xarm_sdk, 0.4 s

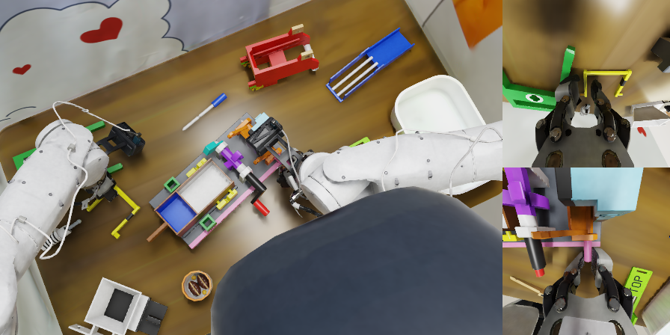R 345 -134 62, 40 11 -91, 33 -94 3, 13. L 466 238 26, -4 9 -100, -92 -39 0, 19. Camera 179 25 1030, 20 -9 -98, -42 -91 0
right.set_servo_cartesian([344.9, -133.6, 61.6, 178.3, -24.6, 19.9])
right.set_gripper_position(93)
left.set_servo_cartesian([466.3, 238.1, 25.8, -179.9, 5.3, -67.0])
left.set_gripper_position(136)

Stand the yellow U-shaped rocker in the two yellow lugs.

right.set_servo_cartesian([344.9, -133.7, 61.7, 178.2, -24.6, 19.9])
right.set_gripper_position(0)
left.set_servo_cartesian([465.4, 239.3, 16.7, -180.0, 5.4, -67.0])
left.set_gripper_position(134)
